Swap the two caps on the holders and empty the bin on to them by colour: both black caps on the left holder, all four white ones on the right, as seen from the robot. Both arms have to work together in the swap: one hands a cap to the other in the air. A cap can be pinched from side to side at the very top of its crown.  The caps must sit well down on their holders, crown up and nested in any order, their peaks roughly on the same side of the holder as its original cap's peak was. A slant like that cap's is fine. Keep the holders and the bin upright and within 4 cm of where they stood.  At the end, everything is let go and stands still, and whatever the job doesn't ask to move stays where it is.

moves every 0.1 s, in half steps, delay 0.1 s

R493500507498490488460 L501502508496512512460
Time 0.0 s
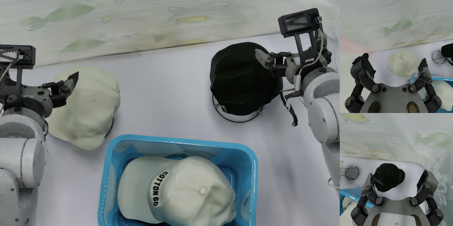C575 R557739355477558578596501527121e599750251 L437731334500558581600501499121e427746226

R488500512498478475460 L500504516493522523460
R480496523498462457460 L496506526486536540460
R478496529498452443460e539424564 L497510534480548552460e427422540
R477496533499446439460e539410568 L495508538478554555460e426404548
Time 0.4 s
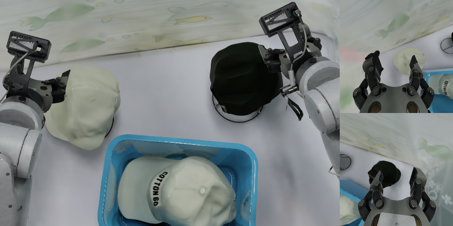C575 R553739357475565572586481547070e601744257 L438733338504565576595521477069e423740230

R485496534499444435473 L487508536475558561474
R485498530497442435489 L489506533473558559490
R482498526495440437500 L490504529474558555500e486406557
R483498520493442438500e488408553 L489504519470554556500e494402556
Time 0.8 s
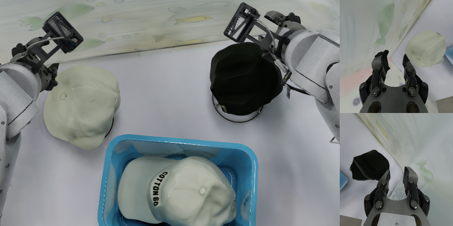C575 R549740362480578560541451577037e603728270 L437736344504580560559546434036e414722241

R484498516491444438500e483402550 L482506512465550560500
R497494510490452432500 L492504501465536558500
R494494501490460430500 L489502490469522558500
R495492493494472428500 L476508482474518553500
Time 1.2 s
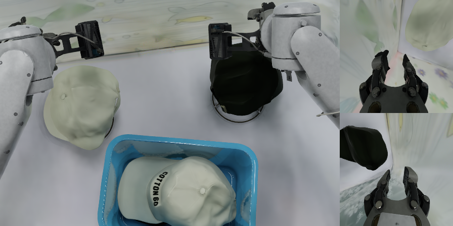C575 R546742363497588547485453587037e599708279 L436739345486591539516541410036e414701251

R502490488499480427500 L469516479477518545500
R514494490498478443500 L467528475487516508500
R521498495495474463500 L466534471493516479500
R526512490487480490500 L459532460493508463500e451422446
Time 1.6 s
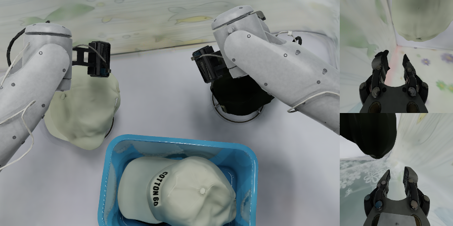C575 R545743360525586545452470583037e590685282 L434745341478593530497530405036e414684252

R533512485485484504500 L477536452490504456500
R526528486483490506500 L492540460492502460500
R514546484482496501500e465462491 L507546469493502465500
R504544488486498496500 L515544480496504473500
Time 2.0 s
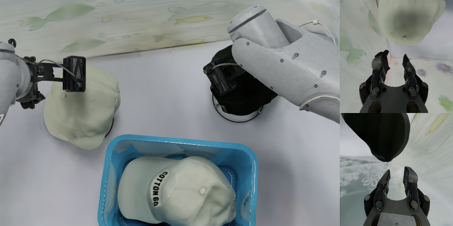C575 R548750356517592535444480581037e589669279 L432752333509596526502525403036e406675243

R497536493490498497500 L512542490497504481500
R495522495494498499500 L511524496497502490500e502500502
R502510498e484494500 L502508498e504490503
Re492494499
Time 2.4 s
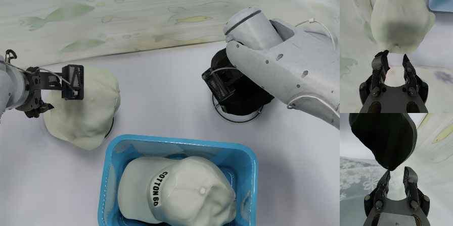C575 R548756354518594530443485581037e583667279 L434759330521595523502523403036e405678242

R502496502 L500496502
R500496502
hold
hold
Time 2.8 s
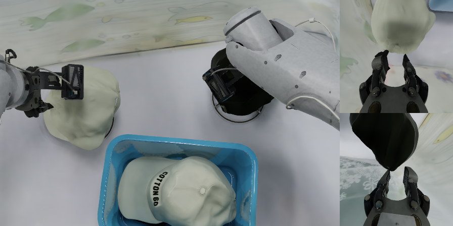C575 R548756354518594530443486581037e582667279 L434759331520595523502523403036e405677243

hold
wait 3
R500506498500502500488 L504504503500500500489
R499510496500502500488 L506508503500500500489
R499508496498500500493 L504508503500500500493
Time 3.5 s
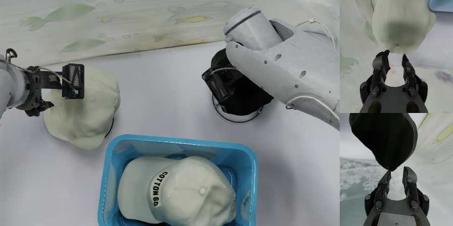C575 R548756355518594530444485581029e582666279 L435759331520595524502524403029e405676243

R499508496e480486495 L500508500e509482505
R500506498498500500474e480486495 L500504500500500500474e509482505
R502500500500500498474 L494500499500500502475
R500500500500500498483 L498500500500500500484
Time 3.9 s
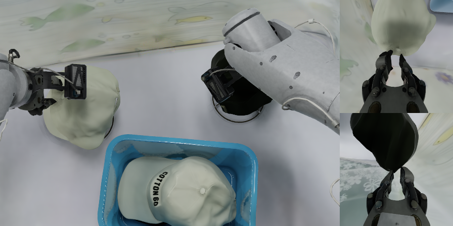C575 R547757354518594529444486581017e579665279 L435760331521595523502523403016e407675244

R500500500500500500483 L498500500500500500484
R500500500500500500483 L500500500500500500484
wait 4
L490486497500498502490
L482470495
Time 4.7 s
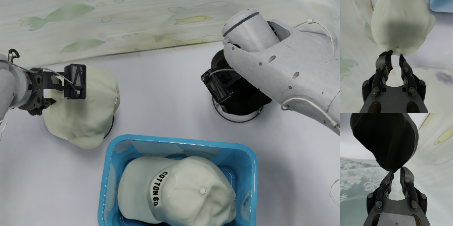C575 R547757354519594529444486581017e579665278 L435759331520595523502523403016e407674243

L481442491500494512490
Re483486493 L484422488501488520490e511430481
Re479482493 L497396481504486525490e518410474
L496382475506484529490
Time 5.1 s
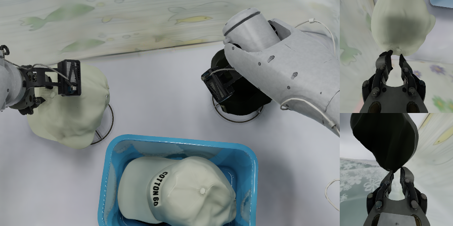C575 R547757354518594529444486582017e578664278 L431748328509597524507523403016e408665240

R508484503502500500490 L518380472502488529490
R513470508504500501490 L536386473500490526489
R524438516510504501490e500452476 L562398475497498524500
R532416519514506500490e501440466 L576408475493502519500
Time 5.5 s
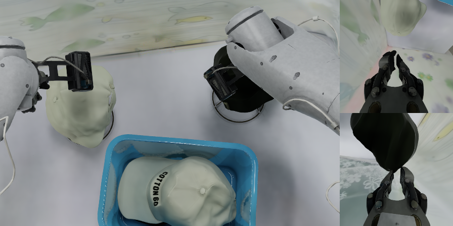C575 R549753355518593531444484581017e578661277 L436725322488596524512525404000e415649236

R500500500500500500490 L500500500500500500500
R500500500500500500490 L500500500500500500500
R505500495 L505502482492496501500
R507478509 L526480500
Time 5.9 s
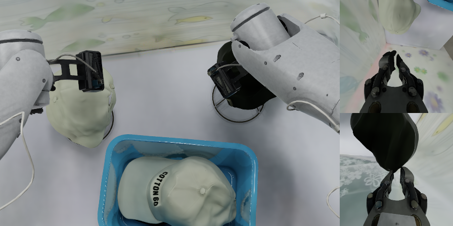C575 R551749355519593533445482581017e578657275 L440720320484597521512523403000e420643236

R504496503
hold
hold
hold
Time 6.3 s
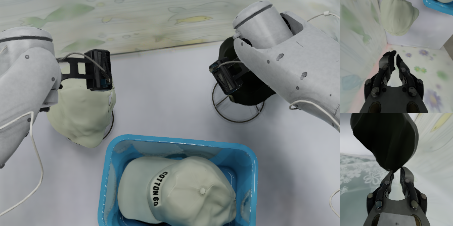C575 R552747356519592534445481582017e578656274 L442718320484597521511523403000e422642236

hold
hold
hold
hold
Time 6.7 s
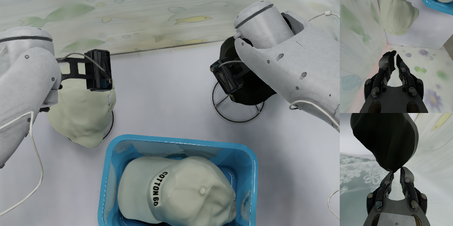C575 R552747356519592534445481582017e578656274 L442718320484597521510523403000e423642237

L504512501507484509536
L508522501512470516536
L512540500523462524527
L507550505536456530507
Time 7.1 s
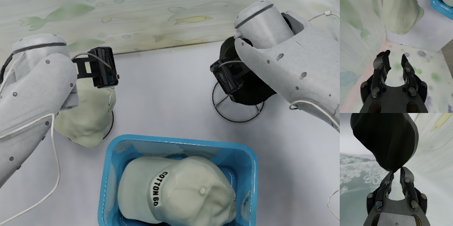C575 R552747356519592534445481582017e578656274 L443722321473593525525532408032e426641238

L489566506550484530500
L470578514560510531500e490518513
L444578508542546518500e434526482
L434578507521576505500
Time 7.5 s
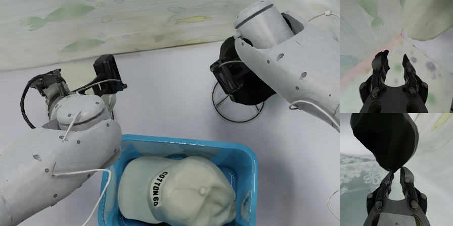C575 R552747356519592534445481582017e578656274 L439733326456570557519569430035e428641239

L421560505492570487500
L429550502463562474500
L447528517457536461500
L461530515448516454500e478552527
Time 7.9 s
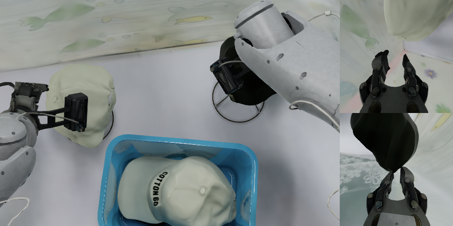C575 R552747356519592534445481582017e578656274 L428747327498580560491560420035e412647231

L492538515458504453500e489562547
L510546516472494456500
L523548507485494467500
L525540510493498481500
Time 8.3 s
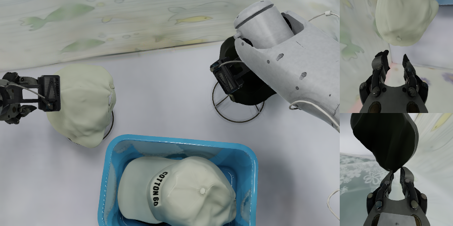C575 R552747356519592534445481582017e578656274 L427754329528589536504537407035e409657238

L518522505497500490500
L506508503
hold
L504498503
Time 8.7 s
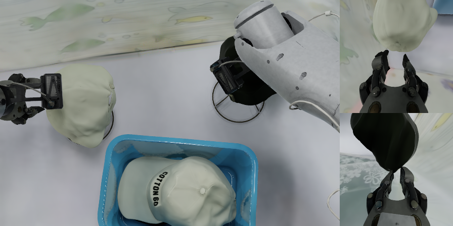C575 R552747356519592534445481582017e578656274 L429759329533588534507534406035e410661241

L504498503
L504498503
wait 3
L506508501498500500489
L514514500498498500489
L512514500498498500493
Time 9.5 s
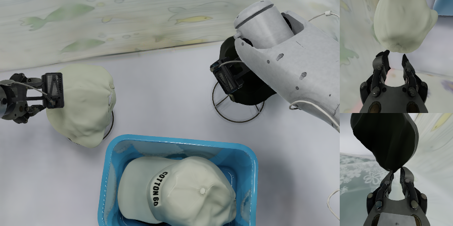C575 R552747356519592534445481582017e578656274 L430759330534588535507534406029e410662241

L508508499
L504504499500502502475
L502500500500502502475
L502500500500500500484
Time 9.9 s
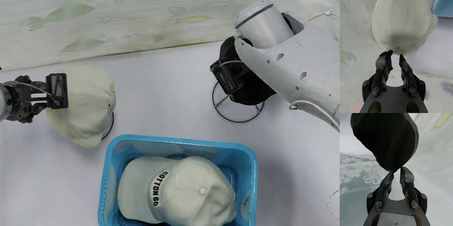C575 R552747356519592534445481582017e578656274 L431761330533588534508534406016e410662242

L500500500500500500484
L500498500500500500484
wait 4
L490486499497502504490
L480472497497504508490
L466444495502504512490
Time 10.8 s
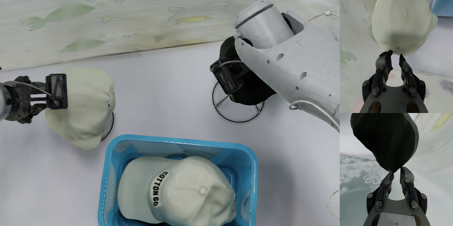C575 R552747356519592534445481582017e577656274 L430759329532589532506532406016e410661241

Re481490493 L457422490506502515490
Re477488493 L462408486511504520490
R504496503 L472408484517508523490
L499420482522512527490
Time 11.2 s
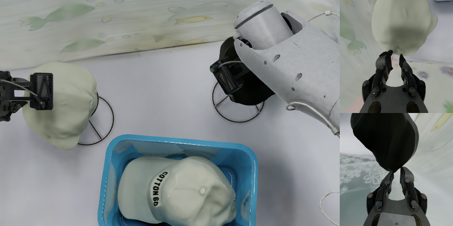C575 R552747356519592534445481582017e575655273 L423745326522591536498537407016e409652233

L515434482528512532490
R505488505e483486489 L543450470533512539490
R511472510504500501490e484478486 L558458462538510544490
R522444515508502499490 L575468444536504542490
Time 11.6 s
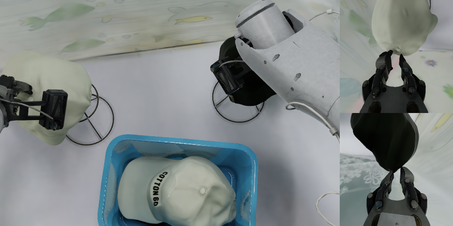C575 R552746356519592534445481582017e575653272 L427732322501584555480554418016e410642222

R527430512508502501490 L581476433537498538490
R525418496508498499490 L593480429532490529490e538474514
R521414481508494497490 L606482426529484524490e560478549
R502416472509482493490 L623488433519480511490
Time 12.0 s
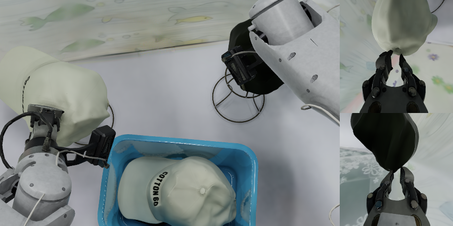C575 R557732357519590539444477580017e577646267 L442725310477563574470568433016e417635219

R486418472510474489490e498444441 L635500437506478499490
R466432469506464489490e492450442 L639502446492478489490
R458440472508454485490 L643508448481478481490
R447458464506444485490 L640502458462482480490
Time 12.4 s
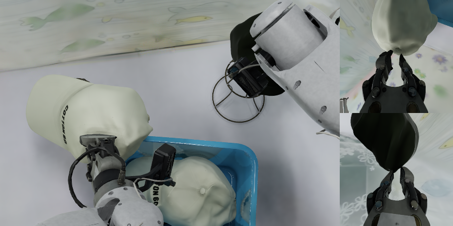C575 R553718352517586549426478564017e579636256 L467725297464563568485568429016e435633234

R437468459504436486490 L637500461444486484490
R440480455502434486490e503470452 L624502470441500487490e564514536
R442488451500432486490e497472453 L614512470441514491490e566516534
R453498449496432483490 L591524471455520502490
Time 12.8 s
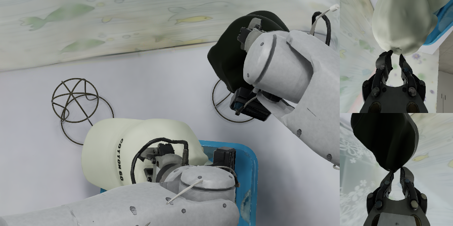C575 R539712345500583556403485521017e583631249 L493727288468588536492535407016e448636243

R451506448494434489490 L583534470469524506490
R451510448491434491490 L559550472481518507490
R451514446491432493490 L537558483491510507490e570508504
R453516449493432493490e525508510 L518584490497504508490e568516506
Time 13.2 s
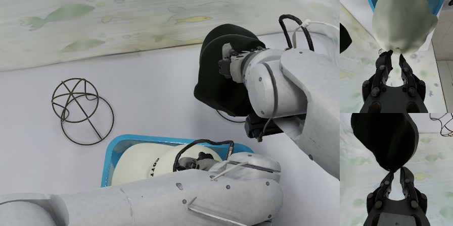C575 R527713334480585548405494471017e585630245 L508734282468592521478515404016e461642249

R453518449493432493490 L504600499503500508490
R454522453493436495490 L500604498
R462520458495442495490 L499598496
R471518465496452497490 L498578498
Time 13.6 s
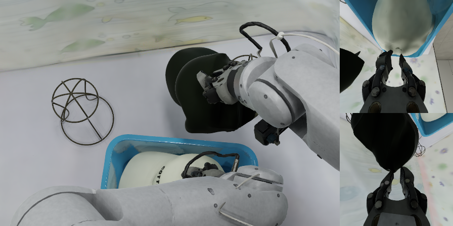C575 R516716324463588530430495429017e588631248 L510753282465591522477515404016e471648252

R474516472498460498490 L496562497e499552532
R483514479498470498490 L498540500e490544529
R486512482498476498490 L501528496
R495508491498488498490 L502512498498500500521
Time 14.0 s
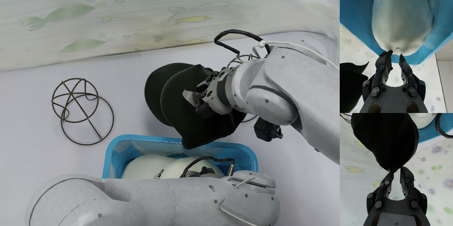C575 R510718318457588519453495412017e589633251 L509764282465591522477515404016e473656257

R502506498 L500504498500500500521
R506504501 L500500498500500500517
R506504501 L500498500e489508506
R506504501 L495474505503506492500e464488501
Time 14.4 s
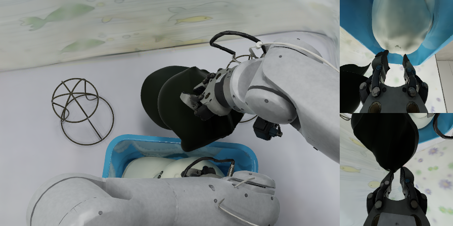C575 R509718317456588517455495411017e588634252 L509765282465591522477515404036e471656257

R506504499 L493454507506512485500
R504504499 L465430533516528472500
R502504500 L441418556522544459500
R502502500 L416414567513548455500
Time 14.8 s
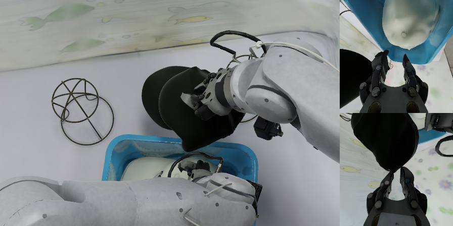C575 R509719317457589517455495411017e588634252 L506755287485593534464527411036e454650253

L405420567500552456500e262526415
L411412570485538461500e315552423
L422406565473524466500
L464390584475508462500
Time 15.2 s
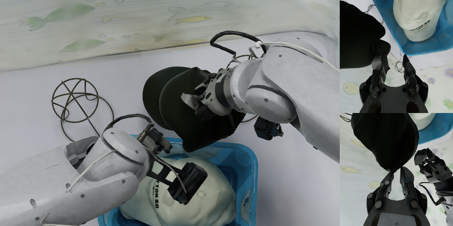C575 R510719317457589517455495411017e588634252 L489737299524593527444536425036e417651240

L488390593478494456500
L524410586478488458500e573446523
L533428582475484466500e612434537
L539472562478484487500
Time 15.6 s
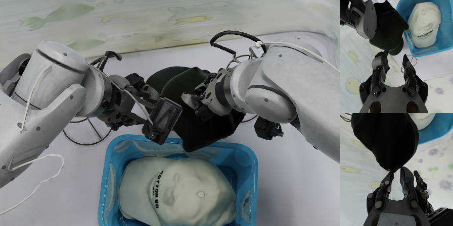C575 R510719317457589517455495411017e588634252 L491717314552585510457536417036e420650241

L540514542479486503500
L538534518484494510500e623478530
L522538513491496517500e602486519
L507522509496498512500
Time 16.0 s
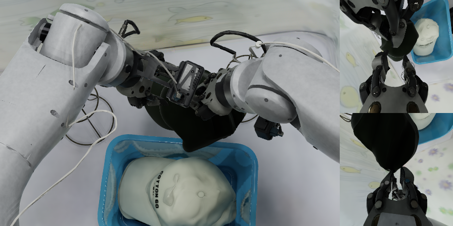C575 R510719317457589517455495411017e588634252 L500719321552585502463525410036e442643248

L499508504
L495502503
hold
hold
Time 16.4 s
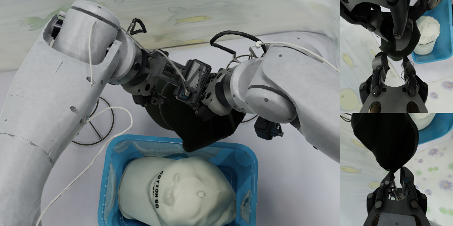C575 R510719317457589517455495411017e588634252 L500720322549587501463523410036e448643249

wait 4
L500504502500500500489
L502510502500500500489
L502510502500500500493
L504506501e529492498
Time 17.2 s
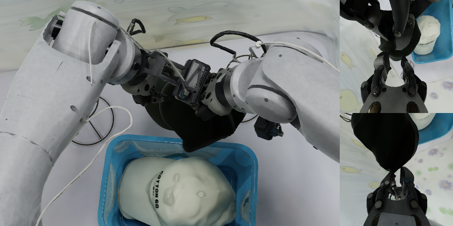C575 R510719317457589517455495411017e588634252 L500722322549587501463522410026e449643249

L502502502502500500474e529490496
L498500502502500502475
L498498500500500502485
L498498500500500500485
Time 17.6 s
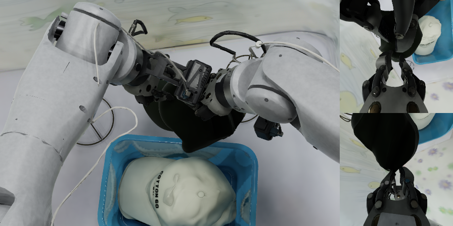C575 R509719317457589516456495411017e588634252 L501723322550587501463522410016e452642249

L498498500500500500485
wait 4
R502500500500500500520
R502500500500500500520
R500500500500500500516
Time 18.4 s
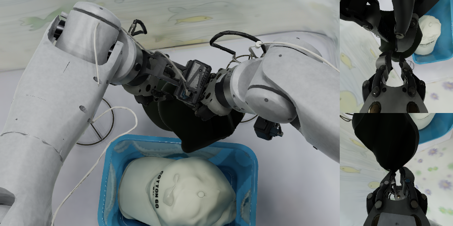C575 R509719317457589517456495411025e588634252 L500722322549587501463522410016e452642249

L504498501
L504498501
L504500501
hold
R511482492501496510500
R524464485499492522500
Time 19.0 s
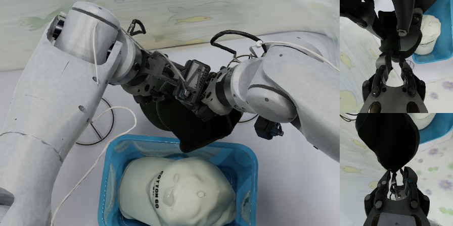C575 R510718317456588516456495410035e590634251 L500722322549587501463522410016e452642249

R533466468495490521500 L485496504505502505490
R533478452490488515500 L469492508511504508490e516484486
R517516428482486497500 L447470515514508516490e517476478
R504550414478484485500 L425456517516510527490
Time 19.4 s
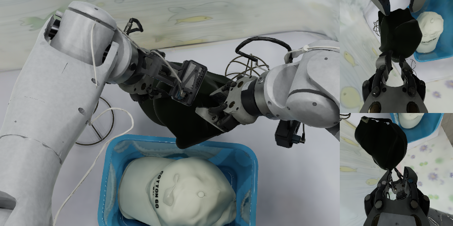C575 R516714309446584508464485408035e600635248 L497721323547588504460525412016e453640248

R487582409480482485500 L412446524515506524490
R478602418482484487500 L402446524509502524490
R472616429483486491500 L383464525501494520490e497504504
R468620439485486494500e464540567 L371480528497488518490e496516516
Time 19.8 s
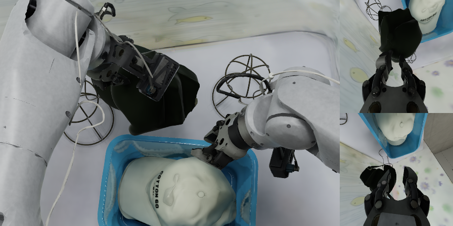C575 R513731293454588491472476407035e596637252 L479711327531595508452524416016e451638245

R473618448488486496500e466548568 L359508526492482511490
R474610456490488501500 L361528524490480503490
R485596467492492501500 L364550519489476494490
R491584478494496499500 L373562512490472488490
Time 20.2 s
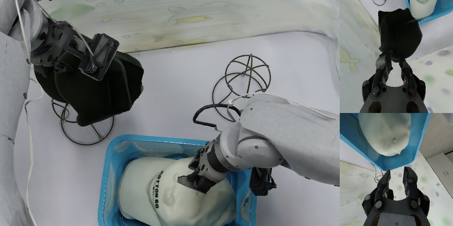C575 R508753284457588481480471407035e589645264 L453712332526596507460517410016e446645250

R496564489 L393568501492472487490
R497550493 L410570493492474485490
R498528498 L443576492492480483490
R500510498 L458586494492482483490
